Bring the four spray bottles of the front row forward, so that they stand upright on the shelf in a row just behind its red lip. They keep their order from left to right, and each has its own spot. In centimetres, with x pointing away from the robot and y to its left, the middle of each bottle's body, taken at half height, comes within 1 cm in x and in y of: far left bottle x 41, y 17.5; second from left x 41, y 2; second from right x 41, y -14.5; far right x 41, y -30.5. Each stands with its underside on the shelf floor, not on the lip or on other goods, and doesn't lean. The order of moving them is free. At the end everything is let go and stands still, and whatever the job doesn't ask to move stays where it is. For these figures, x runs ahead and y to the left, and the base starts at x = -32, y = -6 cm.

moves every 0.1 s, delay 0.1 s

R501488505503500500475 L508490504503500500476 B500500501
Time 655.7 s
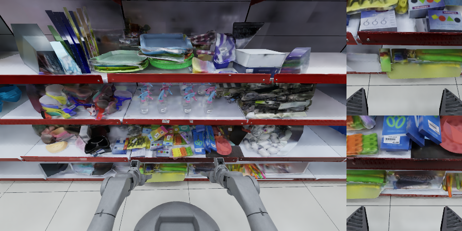C541 R562712344500587550600499502119e554607226 L449715340500588547600500499119e438607225 E500542

R501476510506500500475 L516478509506500500475
R502463516509500500489 L526466515509500500489
R503456521511500500500 L529458520511500500500
R504453526512500500500 L529455524513500500500
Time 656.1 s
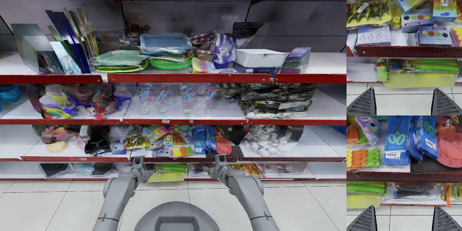C541 R562701349500582558600499502092e554606223 L457705345501584555600500499092e442606222 E500542

R504454527511500501500 L526455526513499501500
R503455530511500501500 L524456528512499500500
R501456532512500500500 L523455531512499500500
R500457535512500500500 L518455534513499500500
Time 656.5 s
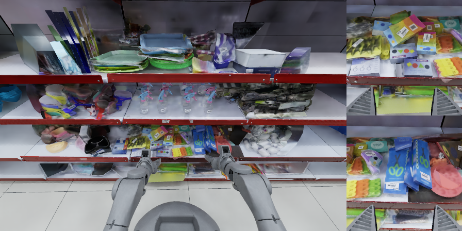C541 R563683361500572570600499502092e555606221 L468687356500573569600501499093e447606219 E500542

R501457537512500501500 L518455537513500500500e502502510
R502456540513500501500 L514455540513500501500e499503516
R502457540513500500500 L514454543513500500500
R500460541512500500500 L512457544513500500500
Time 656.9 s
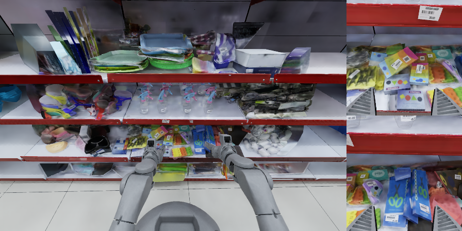C541 R563667375499559581600499501092e555607224 L475670370499560580600501500093e449607223 E500542

R500461542512500500500 L511457546513500500500
R500461543512500500500 L508457547513499500500
R500462543512500501500 L507457548513499500500
R500463544512500501500 L506458549513500501500e495501534
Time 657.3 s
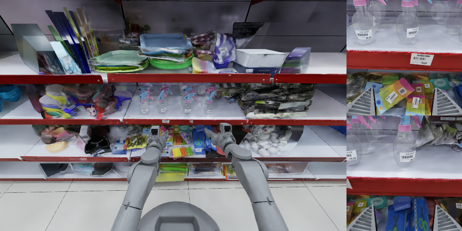C541 R564652391499545589600499501092e555607231 L479655387499545589600501500093e450608232 E500542

R499464545512500501500 L504458550513500501500e493499537
R499467542512500501500 L502462547512500500500
R499469539511500500500 L502465543512500500500
R499476531506499500500 L501473534507500500500
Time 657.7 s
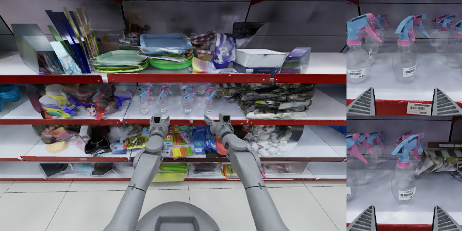C541 R564640407499530595600499501092e555607241 L480640405499530595600502501093e449607244 E500542

R498480525 L499479528
R499489514 L498487516
R499496506 L500494507
hold
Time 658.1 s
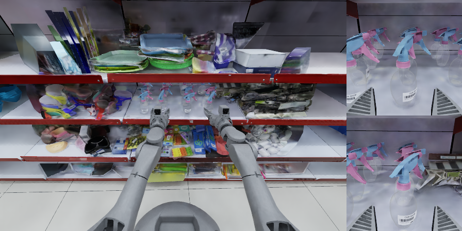C541 R564633415499527596600499501092e555607248 L480633414499526597600502501093e449606251 E500542

hold
hold
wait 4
R499503504 L500504505
R499506508 L499506511
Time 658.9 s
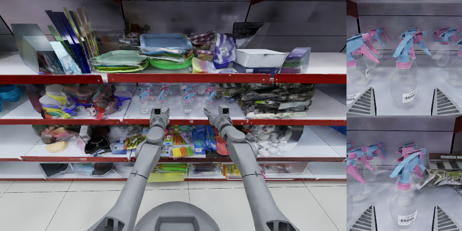C541 R563634416499527596600499502092e555606249 L480634414499526596600502501093e449606252 E500542

R499505511 L499505514
R498502510 L499502513
R498502510 L500502513
R498502511 L500503514
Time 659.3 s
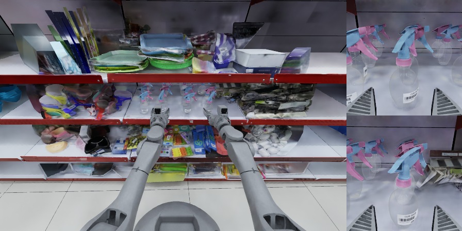C541 R563637419499528596600499502092e555606252 L480637419499527596600502501093e449605257 E500542

R499502511 L499503515
R499501510 L499502513e494495515
R498502510 L500501513e494494516
R498502511 L498502514
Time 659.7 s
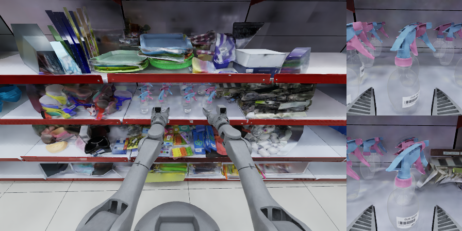C541 R563639422499528596600499502092e555605256 L480639424499527596600501501093e448603262 E500542

R498502512 L498502515
R498500511 L499501513
R498500510 L500500513
R498500510 L500501513
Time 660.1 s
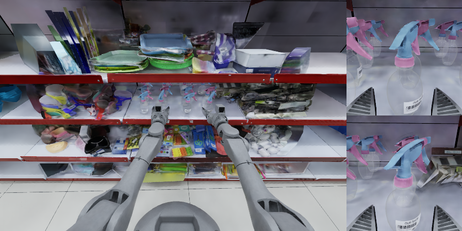C541 R563641426499528596600499502092e555604260 L479641429499527596600502501093e448601268 E500542

R498501510 L500500512
R497500509 L500500511
R497500508 L500500510
R498498506 L500499507
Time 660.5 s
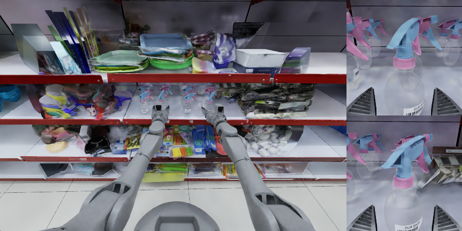C541 R563642430499528596600499502092e554602264 L479642433499527596600502501093e448599273 E500542

R499498506501500500492 L500498506501500500492
R498499507501500500492 L500500507501500500492
R498499505501500500495 L500500505500500499495
R498498502501500500469 L500498503500500499472
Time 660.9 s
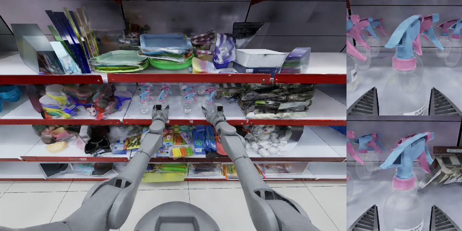C541 R563643432499527596600500502084e554602266 L479643435499526596600502501084e448598275 E500542

R499498501500500500468 L500498501500500500472e496498503
R499498501500500500486 L500498501501500500489e496498503
R499498501501500500491 L498498501501500501491
R499498500501500500491 L499498500500499501492
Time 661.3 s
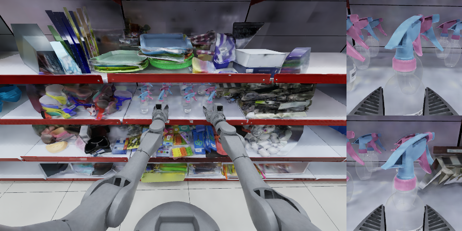C541 R563642432499527596600500502062e554601266 L480642436499526596600501501065e448597276 E500542

R499499500500500500491 L499499500500500501492
R500497496 L500497496
R500496493 L500496493
R500494487 L502495486
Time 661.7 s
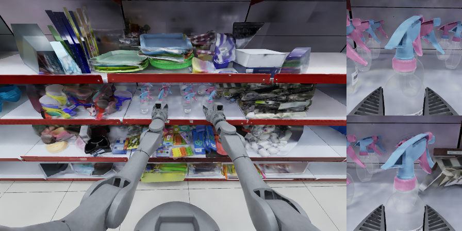C541 R563641432498527596600500502062e554602265 L479640435499526597600501501065e447598275 E500542

R501493483 L501494482
R501497488 L500498487
R502503494 L500503494
R502503498 L501504498
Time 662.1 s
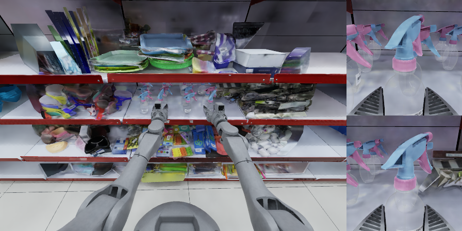C541 R562638427498527596600500502062e554603261 L479638431499526597600501501065e447600270 E500542

R502502499 L501502498
R502502499 L501502498
R502502499 L501502498
R502501499 L500502499
hold
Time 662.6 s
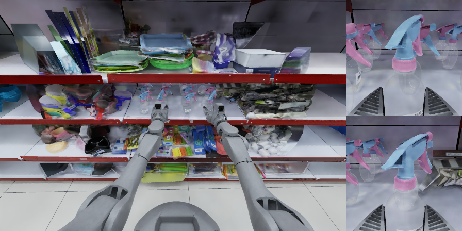C541 R562638427498527596600500502062e554604260 L479638431499526597600501501065e446600270 E500542

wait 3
R501501497 L502501494
R501501494 L504501489
R500502492 L505503486
R500502494 L504503490
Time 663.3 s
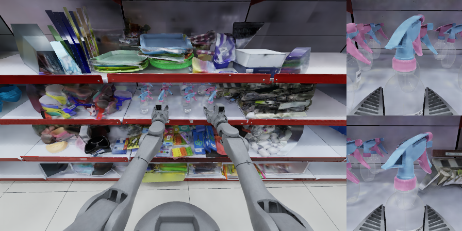C541 R562638425498527596600500502062e554604259 L480638428499526597600502501065e447601268 E500542

R501503494 L504503490
R501503493 L505503488
R502504491 L506505486
R502503493 L504505490
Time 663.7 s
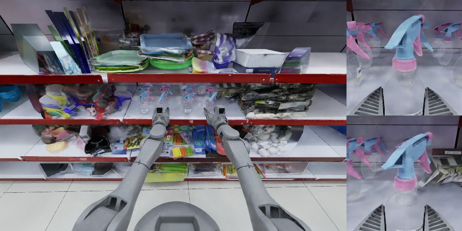C541 R562640423498527596600500502062e554605256 L482639424499526597600502501065e447603264 E500542

R501503496 L503504493
R501503498 L503503495
R501503499 L503503497
R500505499 L502503499
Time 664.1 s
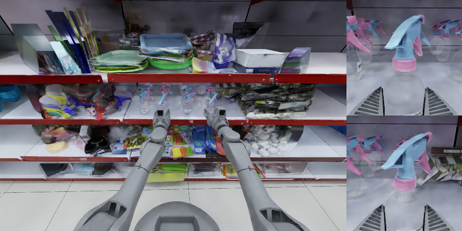C541 R563641421499527596600500502062e554605255 L483641421499526596600502501065e447604261 E500542

R500502500501500500529 L501502500500500499526
R500501500500500500529 L501500500500500499526
R499501500500500500519 L501500500500500499517
hold
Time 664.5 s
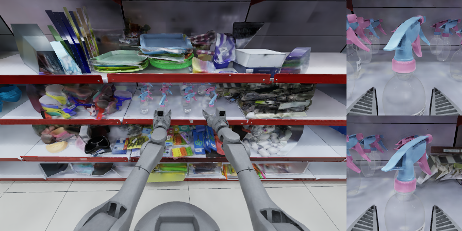C541 R563642421499527596600500502087e554605254 L483642421499526596600502501088e447604261 E500542

hold
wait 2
R500500495500500500505 L500500494500499500506
R500500490500500500505 L500501489500499500506
R500500488 L500501487
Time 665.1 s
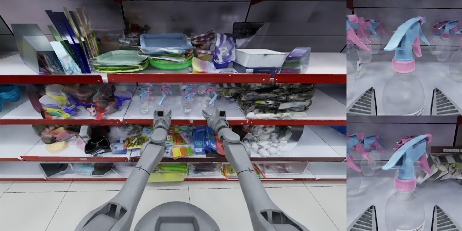C541 R563642420499527596600499502091e554605253 L483642419499526597600501501092e447604260 E500542

R500502489 L501501487
R501501490 L500501488
R501501491 L500502489
R501501492 L499502490
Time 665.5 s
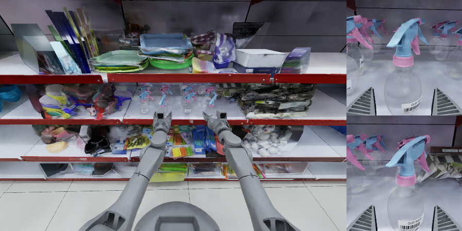C541 R563642416499527596600500502092e554606249 L483642415499526597600500501093e447605255 E500542

R501502494 L500501493
R501496489 L500496489
R502491484 L500491484
R502492484 L500491483
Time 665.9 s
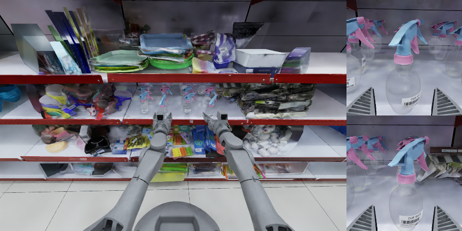C541 R563640412498527596600500502092e554607246 L483640411499526597600500501093e447606252 E500542

R502495486 L500494486
R502497492 L500498492
R502500497 L499500497
hold
